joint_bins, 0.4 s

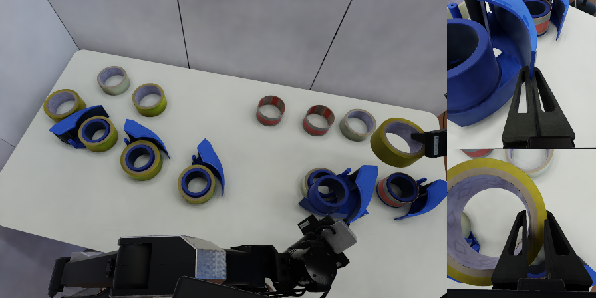R joints -11 116 -114 57 24 -29, 437 -344 181, 53 29 -80, 43 -90 -5, 16. L joints -76 134 -84 -34 31 -7, 228 -220 106, 69 -67 -27, -70 -72 0, 4. Camera 77 8 690, 41 10 -91, 23 -97 0

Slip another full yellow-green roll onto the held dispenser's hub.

140 111 139 141 141 98 0 128 128 128 128 128 128 0
